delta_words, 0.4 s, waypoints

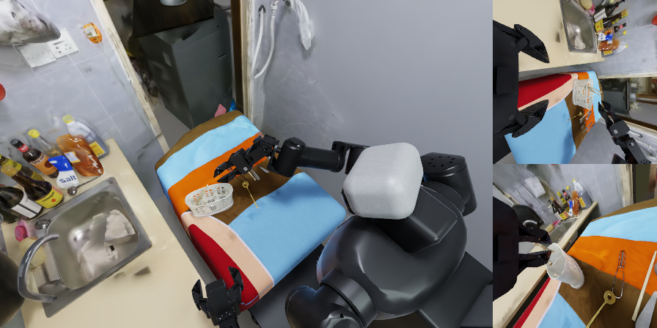R -117 846 491, -74 66 -14, 63 59 -51, 15. L -107 853 144, -31 60 74, 92 1 38, 92. Camera 1032, 0 83 55, 100 0 0

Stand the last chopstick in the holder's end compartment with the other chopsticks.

R right 30 down 50 away 40 tipaway 28 ccw 9 tipright 4 open 7
